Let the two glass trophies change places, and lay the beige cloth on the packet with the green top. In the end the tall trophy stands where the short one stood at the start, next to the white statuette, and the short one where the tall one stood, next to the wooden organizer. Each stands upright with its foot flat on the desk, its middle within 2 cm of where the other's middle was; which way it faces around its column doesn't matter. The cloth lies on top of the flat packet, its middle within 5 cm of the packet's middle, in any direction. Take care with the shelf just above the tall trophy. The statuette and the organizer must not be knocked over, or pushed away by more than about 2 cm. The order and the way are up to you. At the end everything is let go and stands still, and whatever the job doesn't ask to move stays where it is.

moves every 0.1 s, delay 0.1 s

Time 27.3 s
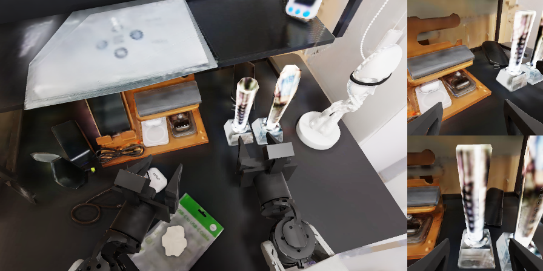C558 R527612315484507599599500516059e568598158 L482609298534512593594500465063e429590145

R499498500
hold
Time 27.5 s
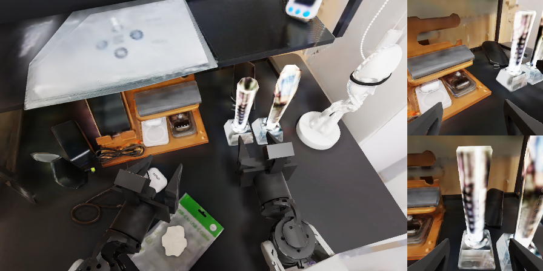C558 R527611315484507599599500516059e568598158 L482609298534512593594500465063e429590145

hold
hold
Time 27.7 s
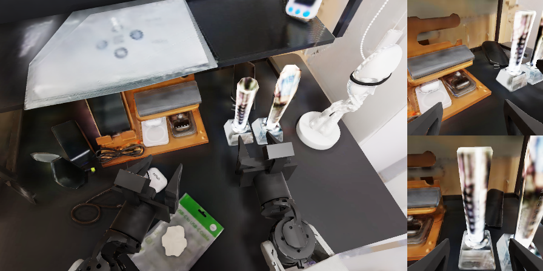C558 R527611315484506599599500516059e568598158 L482609298534512593594500465063e429590145

hold
hold
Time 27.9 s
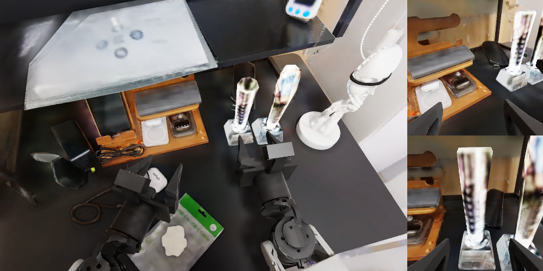C558 R527611315484506599599500516059e568598158 L482609298534512593594500465063e429590145

hold
hold
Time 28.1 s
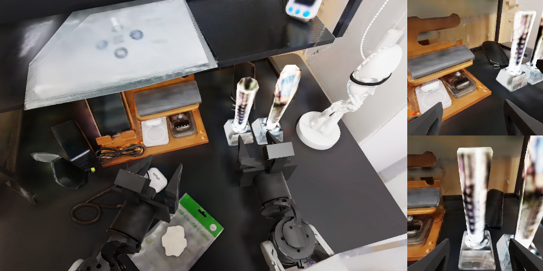C558 R527611315484506599599500516059e568598158 L482609298534512593594500465063e429590145

hold
hold
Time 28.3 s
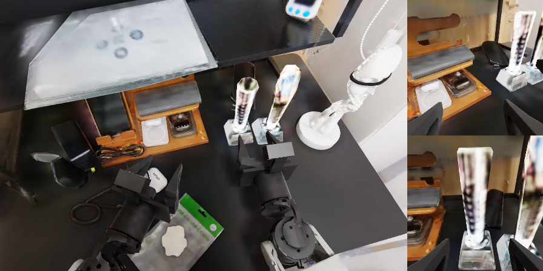C558 R527611315484506599599500516059e568598158 L482609298534512593594500465063e429590145

hold
hold
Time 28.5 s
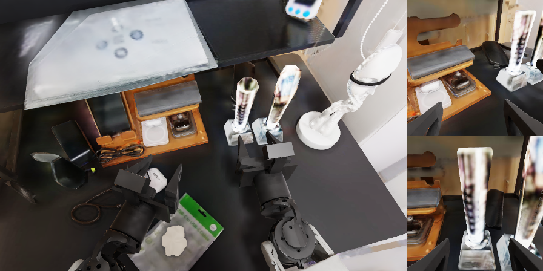C558 R527611315484506599599500516059e568598158 L482609298534512593594500465063e429590145

hold
hold
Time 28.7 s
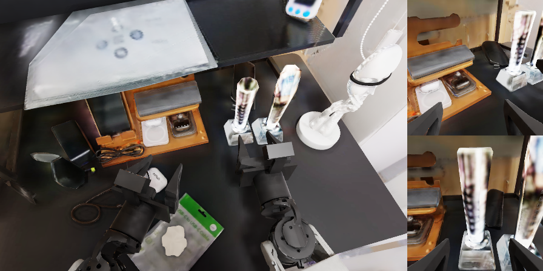C558 R527611315484506599599500516059e568598158 L482609298534512593594500465063e429590145

done
